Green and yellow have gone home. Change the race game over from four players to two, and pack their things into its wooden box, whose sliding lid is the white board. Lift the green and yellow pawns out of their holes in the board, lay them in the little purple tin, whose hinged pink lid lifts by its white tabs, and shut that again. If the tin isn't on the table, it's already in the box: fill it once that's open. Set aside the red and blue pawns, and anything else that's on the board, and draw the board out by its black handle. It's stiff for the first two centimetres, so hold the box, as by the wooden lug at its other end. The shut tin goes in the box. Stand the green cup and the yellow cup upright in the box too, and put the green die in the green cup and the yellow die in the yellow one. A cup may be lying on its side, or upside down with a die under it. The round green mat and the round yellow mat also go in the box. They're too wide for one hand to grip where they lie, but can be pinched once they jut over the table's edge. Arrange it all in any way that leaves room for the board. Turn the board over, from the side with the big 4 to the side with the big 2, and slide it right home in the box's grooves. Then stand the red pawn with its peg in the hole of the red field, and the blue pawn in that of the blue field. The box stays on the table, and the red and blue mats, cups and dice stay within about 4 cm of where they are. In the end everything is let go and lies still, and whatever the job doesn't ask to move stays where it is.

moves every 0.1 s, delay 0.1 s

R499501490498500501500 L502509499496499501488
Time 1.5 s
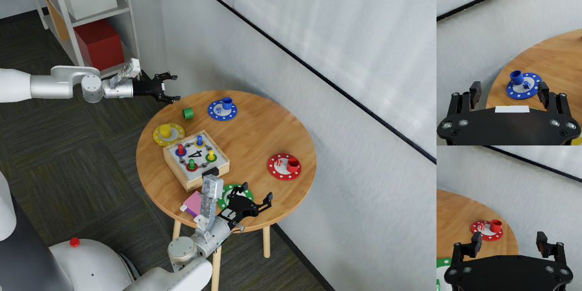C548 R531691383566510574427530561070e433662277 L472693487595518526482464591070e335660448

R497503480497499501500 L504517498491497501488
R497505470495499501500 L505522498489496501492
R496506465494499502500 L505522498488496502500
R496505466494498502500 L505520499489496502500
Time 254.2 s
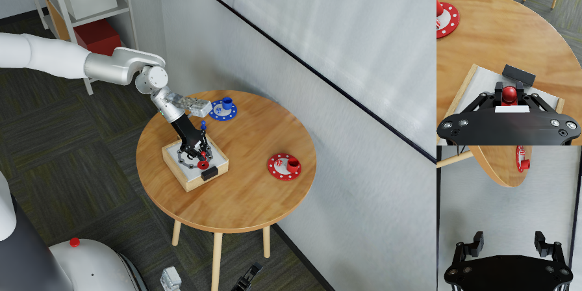C548 R524699331556539573472592473065e450609252 L496704421554576464556500583015e382640457

L499502499
hold
hold
hold
hold
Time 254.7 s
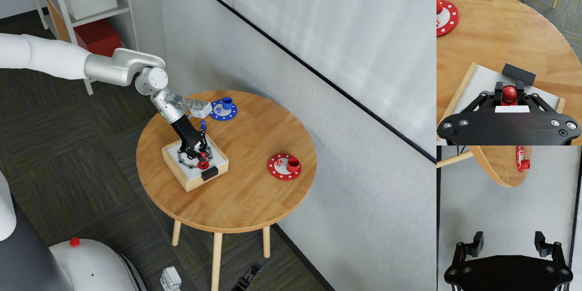C548 R524699331556539573472592473065e450609252 L496705421554577464556500583015e382640456

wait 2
L499503500
L498506499
L498506500
L499506500
L500506501
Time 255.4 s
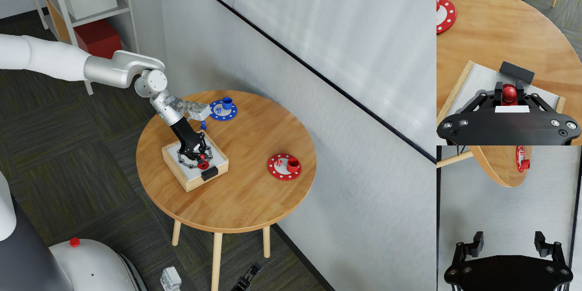C548 R524699331556539573472592473065e450609252 L495706420554576464556499583015e382641456

L501507501
L501507501
L501505501
L500503501
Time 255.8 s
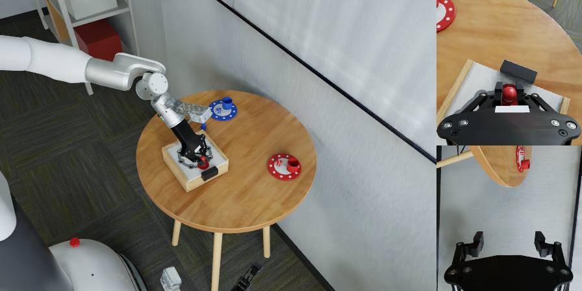C548 R524699331556539573472592473065e450609252 L496709420554576464556499583015e382642455

hold
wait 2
L500500500499500500514
L500500500500500500513
L500500500500500500511
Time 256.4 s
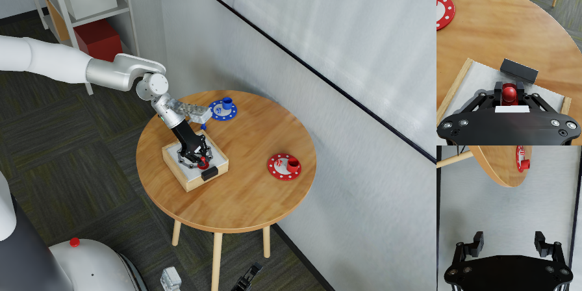C548 R524699331556539573472592473065e450609252 L496709420554576464556500583020e382642455

hold
hold
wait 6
L497490502
L494480505
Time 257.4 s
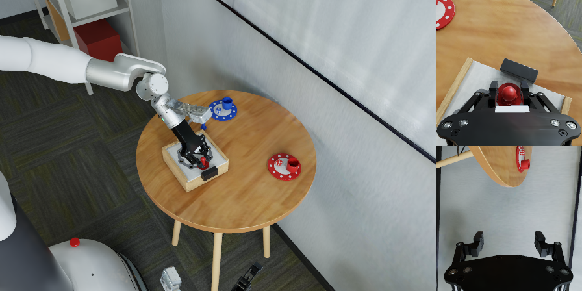C548 R524699331556539573472592473065e450609252 L495709420553576464556500583027e382641456

L494472518500494501506
L496469529501489501506
L499478534501487500500
L500489535500488500500
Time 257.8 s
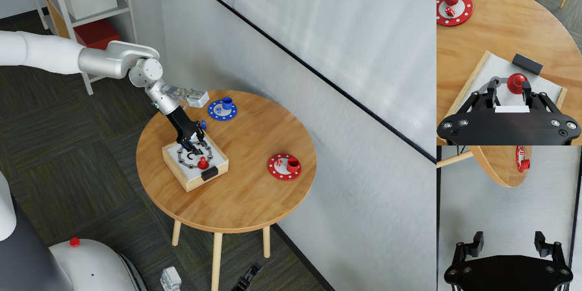C548 R524699331556539573472592473065e450609252 L493700428555578470547500588032e377640460

L499497535500489500500
L499499537501488500500
L498500537500488500500
L498500537500489500500
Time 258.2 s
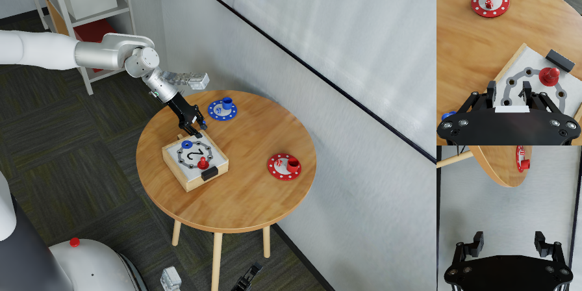C548 R524699331556539573472592473065e450609252 L493697442560578480532500595032e374640462

L498504539500488501500
L498507539500488500500
L498509538500488500500
L498516531500489500500
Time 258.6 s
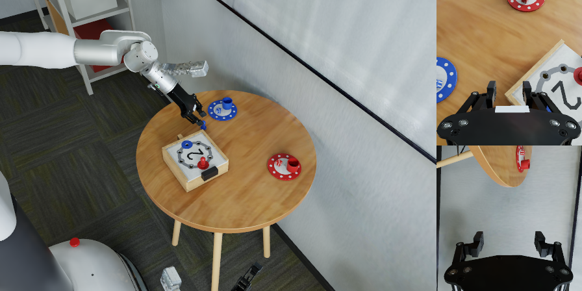C548 R524699331556539573472592473065e450609252 L493699457562578490516499599032e372641462

L499520522499491499500
L498521514499494500500
L498517514500495500500
L499512511500496500500
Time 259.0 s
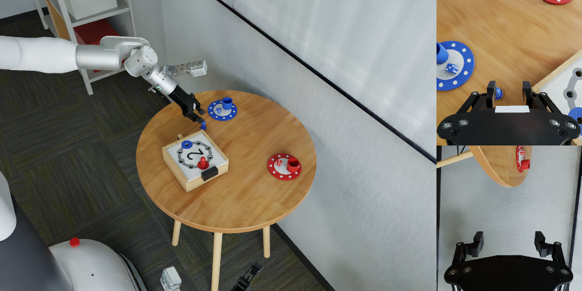C548 R524699331556539573472592473065e450609252 L493706466564577497505500600032e371644460

L499511508500497500500
L500509506500497500500
L499509505
L499507504
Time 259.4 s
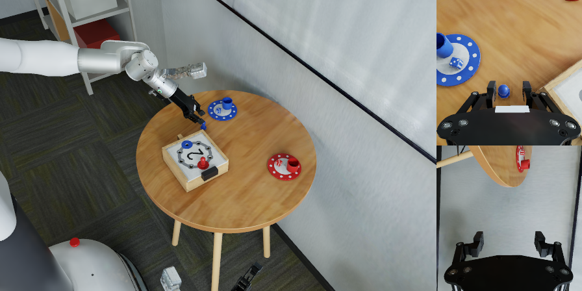C548 R524699331556539573472592473065e450609252 L493710469564577499501500600032e371645459

L499507505500498500500
L499508504
L499508503500498500500
L500504503
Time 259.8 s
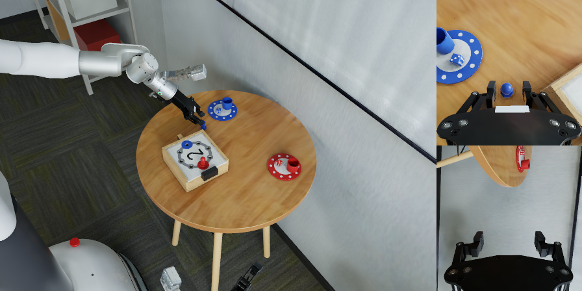C548 R524699331556539573472592473065e450609252 L493713470564577500499500600032e372646458

L500502501
hold
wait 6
L502506501
L504511501
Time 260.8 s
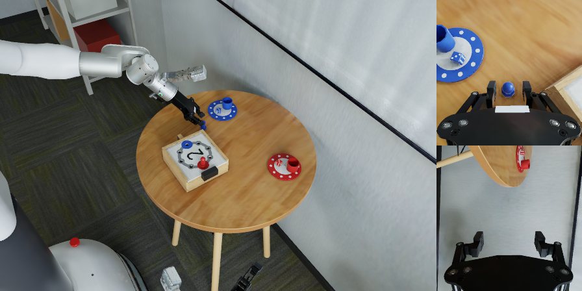C548 R524699331556539573472592473065e450609252 L493714470564577501498500600032e372646458

L503511500
L502506500
L503504500
L503505500
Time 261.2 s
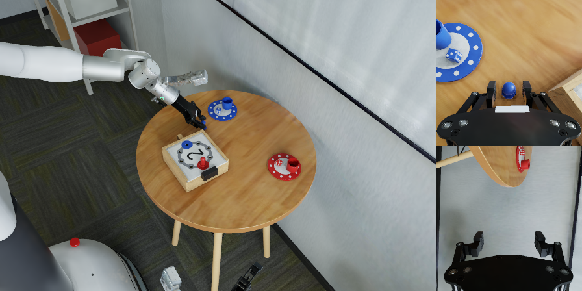C548 R524699331556539573472592473065e450609252 L494718471564577501498500600032e374647456

L503506500
L503506500
L503506500
L502503500
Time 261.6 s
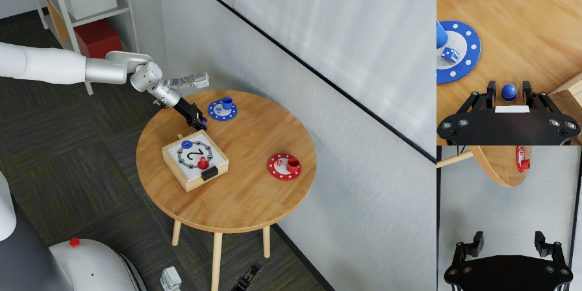C548 R524699331556539573472592473065e450609252 L495721471564577501498500600032e376647455

L501500500500500500494
L501498500500501500494
L501498500500501500489
L501498501501500500492
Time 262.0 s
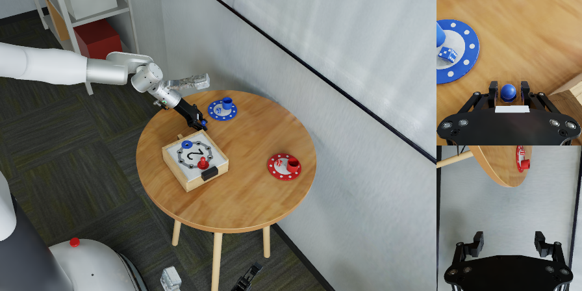C548 R524699331556539573472592473065e450609252 L495721470564577501498501600027e377647454

L500499500501500500475
L500499499500500500478
L500500500500500500486
L500500500500500500486
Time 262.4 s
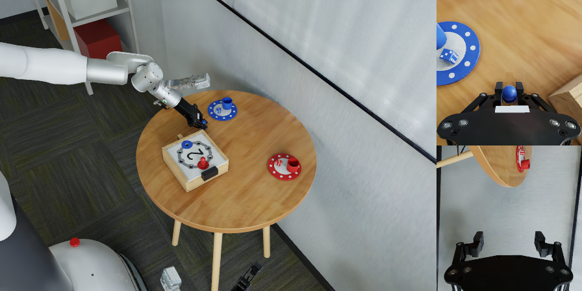C548 R524699331556539573472592473065e450609252 L495721470564577501498500600015e377646455

L500500500500500500486
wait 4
L500490500
L500480500
L497468489500506500490
L493461478500511500490
L491459471500515499490
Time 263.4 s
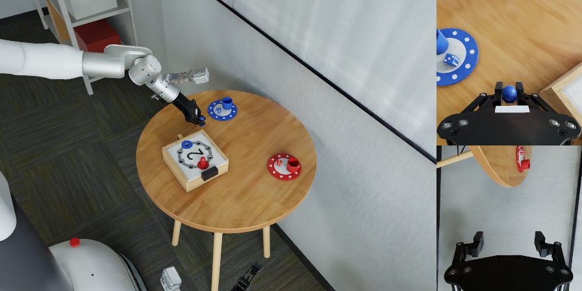C548 R524699331556539573472592473065e450609252 L493713468563578498504500600015e373645458

L489462467500516500490
L488474468501516500490
L489484468501516499490
L492493480500510500490
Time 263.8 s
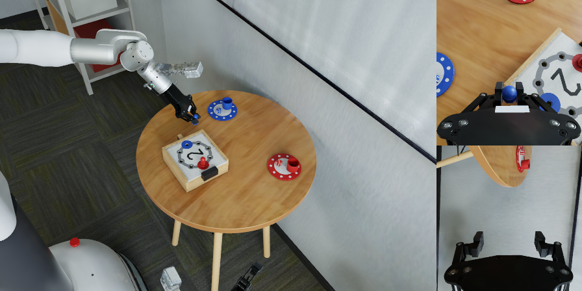C548 R524699331556539573472592473065e450609252 L488700454561578483526500597015e368640464

L493499483500509499490
L493502482500510499490
L492504482500509500490
L495502487501507499490
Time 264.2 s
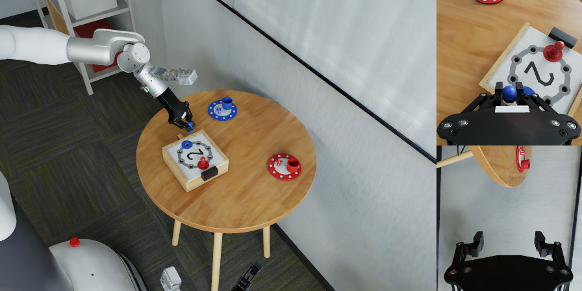C548 R524699331556539573472592473065e450609252 L485700446558577474540501592015e366639466

L497504491501505499490
L497506494500503500490
L498507495
L498507496500502500490
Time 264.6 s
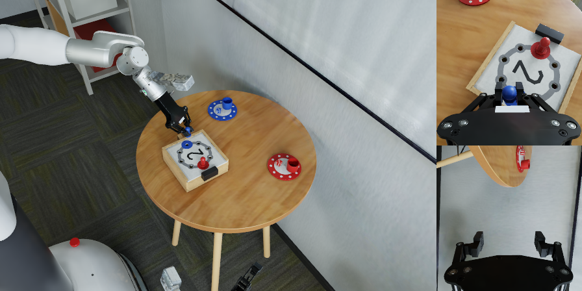C548 R524699331556539573472592473065e450609252 L484701443557577471545500589015e366639466

L498508496
L498508496500502500490
L498508495
L499505497
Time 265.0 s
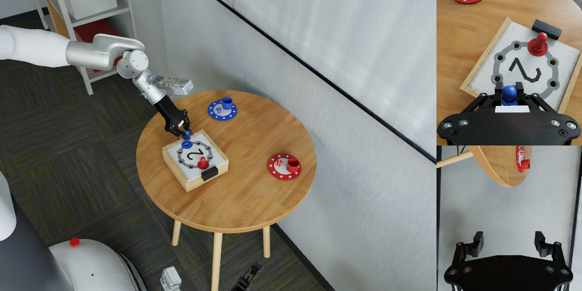C548 R524699331556539573472592473065e450609252 L483704441557577470548499588015e366639466

L500502499
hold
hold
L499504499
L499507499
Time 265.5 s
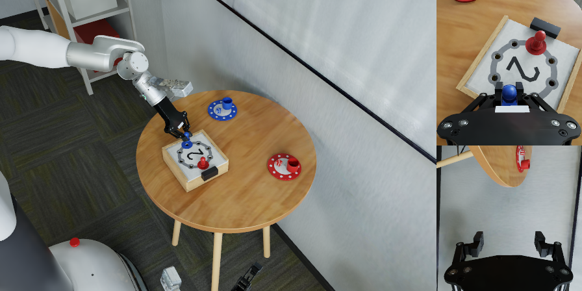C548 R524699331556539573472592473065e450609252 L483705441556577469548500588015e366640465

L498507499
L499506500
L500506500
L500507500
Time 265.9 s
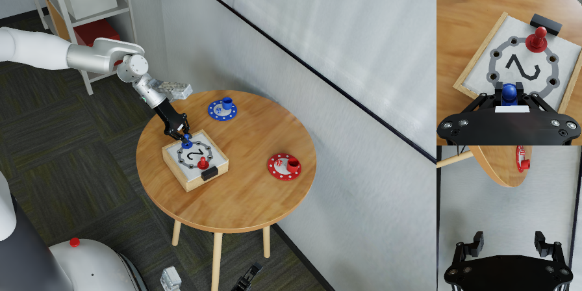C548 R524699331556539573472592473065e450609252 L483707441557577469548500588015e366640465

L501508500
L501505500
L500502500
L499501500
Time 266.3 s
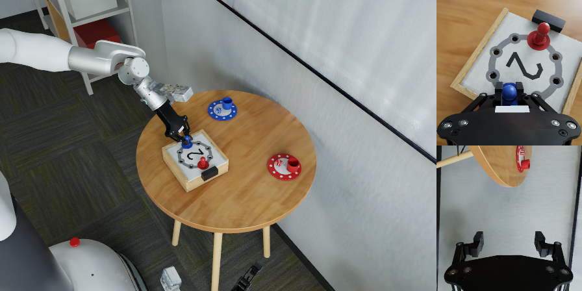C548 R524699331556539573472592473065e450609252 L483709441557577469548500588015e367641464

hold
L500501500500501500514
L500500500500501500514
L500500500500500500511
hold
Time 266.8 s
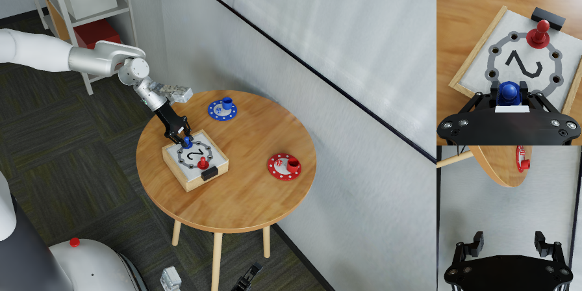C548 R524699331556539573472592473065e450609252 L483710441556577469549500587026e367641464

hold
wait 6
L497490501
L494481503
L487478513502499498500
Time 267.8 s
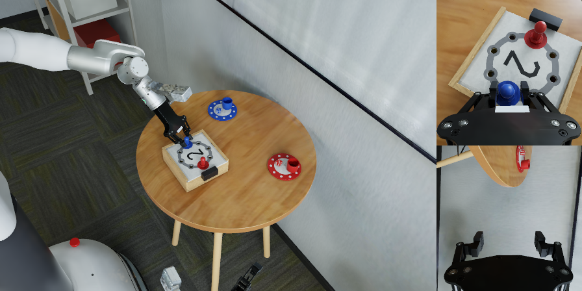C548 R524699331556539573472592473065e450609252 L482708441556577469549500587027e365640465

L480480520505498497500
L483488517504498498500
L482494516504497498500
L477497521507496497500
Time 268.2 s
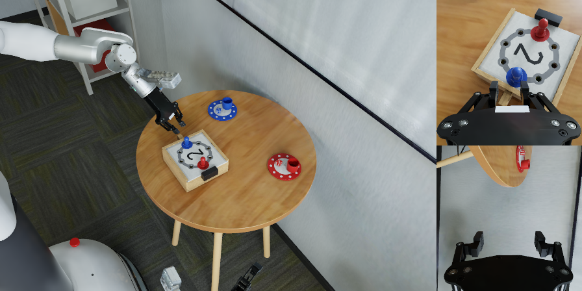C548 R524699331556539573472592473065e450609252 L476700448560576475546493588027e356637469

L474498524507496497500
L475497523507497496500
L475497525508497496500
L475498523507497497500
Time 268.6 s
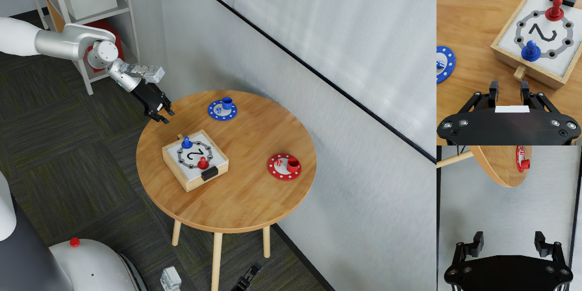C548 R524699331556539573472592473065e450609252 L466698458565575486541481589027e344634472

L475497523507496497500
L474497525508496497500
L475497523507497498500
L475497523507497498500
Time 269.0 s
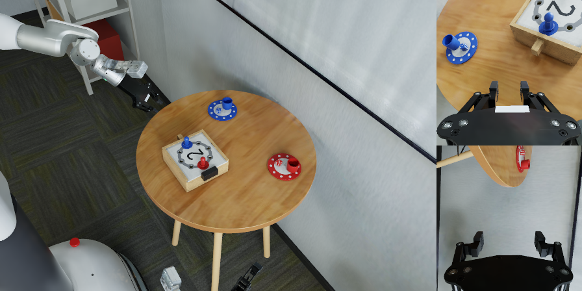C548 R524699331556539573472592473065e450609252 L456697468569572498535470589027e333628473

L474497525508496497500
L474498524508496497500
L476498521507497498500
L480498518506497499500
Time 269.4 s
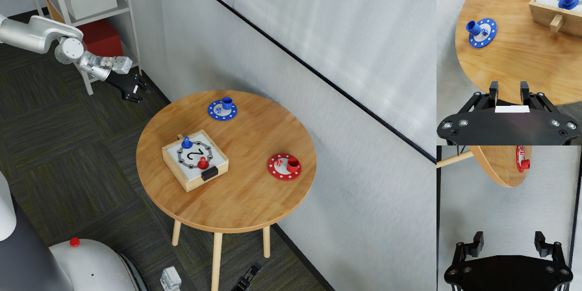C548 R524699331556539573472592473065e450609252 L447695478572569509528458586027e324621473

L484499515505498499500
L487500511504499499500
L488501510503498499500
L492502505
